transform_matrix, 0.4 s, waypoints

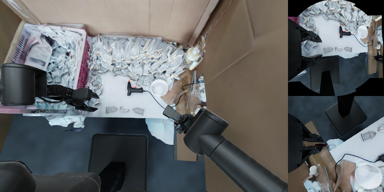R 233 -437 81, -1 -1 -100, 86 -51 0, 16. L 320 39 132, 1 -37 -93, -100 -2 -1, 56. Camera 200 -234 802, 26 1 -97, 6 -100 0
right matrix: 0.507 0.862 -0.010 0.233 0.862 -0.507 -0.009 -0.437 -0.013 -0.004 -1.000 0.081; gripper: 0.016
left matrix: 0.013 -1.000 0.011 0.320 -0.930 -0.017 -0.368 0.039 0.368 -0.005 -0.930 0.132; gripper: 0.056

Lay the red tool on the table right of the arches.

right matrix: 0.690 0.723 0.005 0.305 0.723 -0.690 -0.007 -0.309 -0.002 0.008 -1.000 0.071; gripper: 0.000
left gripper: 0.057
